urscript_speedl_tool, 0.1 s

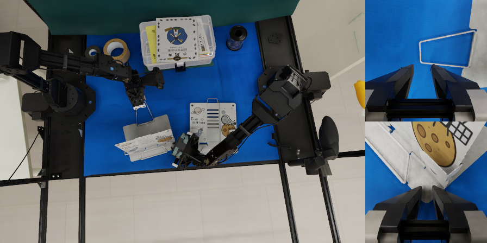R -43 925 89, -68 66 32, 43 1 90, 12. L -187 865 293, 3 100 -6, 24 -6 -97, 23. Camera 941, 0 98 21, 100 0 0

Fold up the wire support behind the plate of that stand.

speedl(in_tool([0.003, 0.000, -0.002, 0.00, 0.00, 0.00]), a=5) # right
rq_move(205) # right
speedl(in_tool([0.005, -0.019, 0.021, 0.00, 0.00, 0.00]), a=5) # left
rq_move(157) # left
